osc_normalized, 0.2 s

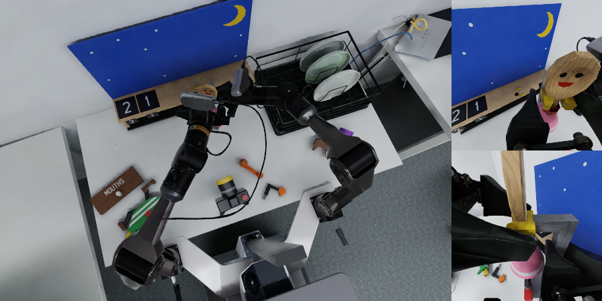R 418 -13 304, 44 87 -24, 87 -48 -12, 16. L 378 9 355, 79 -42 -45, -47 -88 -2, 62. Camera 23 72 1080, 26 -8 -96, -32 -95 0

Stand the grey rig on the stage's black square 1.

[0.000, 0.000, 0.000, 0.000, 0.000, 0.000, 1.00, 0.002, 0.000, -0.002, 0.007, -0.003, 0.001, -0.22]
